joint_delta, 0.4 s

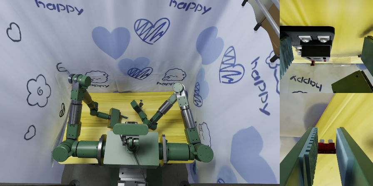R joints -165 -102 154 -123 -149 -90 15, 441 21 67, 81 35 -47, -25 -52 -82, 18. L joints -34 98 -107 130 -114 45 11, 280 86 22, 0 -80 -60, 100 0 -1, 66. Camera -158 -47 1252, 50 2 -86, 3 -100 -1

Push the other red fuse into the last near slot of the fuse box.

R529497512491545524770486 L500500500500500500500501
